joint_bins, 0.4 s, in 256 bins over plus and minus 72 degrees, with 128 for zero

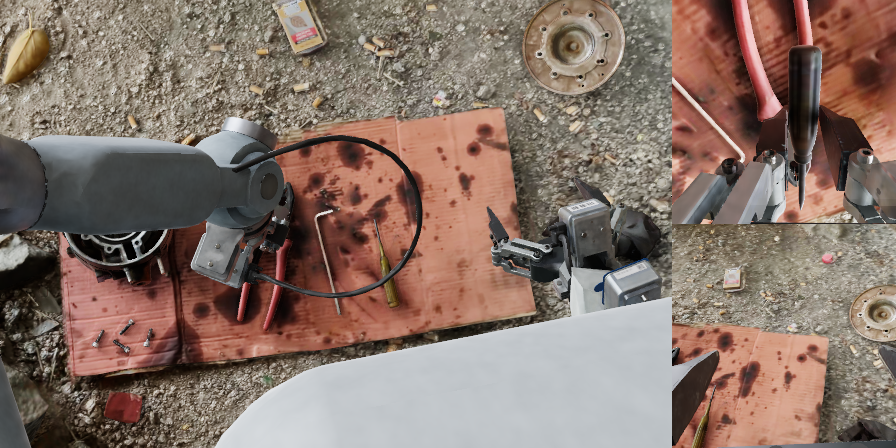R joints -113 72 29 123 12 -15 3, 314 -218 266, 82 11 -56, 14 -99 1, 101. L joints -7 -72 104 -78 53 -25 30, 361 96 58, 0 -1 -100, 50 87 -1, 20. Camera 97 40 1205, 23 -4 -97, -18 -98 0

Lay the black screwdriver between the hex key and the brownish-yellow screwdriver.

128 128 128 128 128 128 128 255 135 126 118 126 115 139 143 0
